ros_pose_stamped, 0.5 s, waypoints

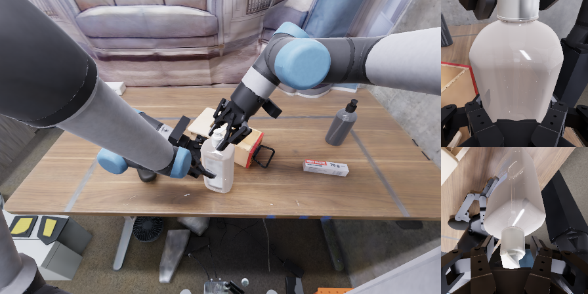R 405 35 218, -24 57 -79, -92 -38 0, 50. L 407 43 103, -25 -87 -42, -96 28 0, 69. Camera 5 22 601, 69 1 -72, 0 -100 -1
right_pose: {position: {x: 0.4053, y: 0.0352, z: 0.2179}, orientation: {x: -0.786, y: 0.525, z: 0.271, w: 0.181}}
right_gripper: {position: 0.0497}
left_pose: {position: {x: 0.4068, y: 0.0425, z: 0.1034}, orientation: {x: 0.508, y: -0.673, z: 0.323, w: 0.429}}
left_gripper: {position: 0.0689}

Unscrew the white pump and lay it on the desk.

right_pose: {position: {x: 0.4045, y: 0.0356, z: 0.2170}, orientation: {x: -0.786, y: 0.525, z: 0.272, w: 0.181}}
right_gripper: {position: 0.0500}
left_pose: {position: {x: 0.4067, y: 0.0421, z: 0.1035}, orientation: {x: 0.508, y: -0.673, z: 0.323, w: 0.430}}
left_gripper: {position: 0.0289}
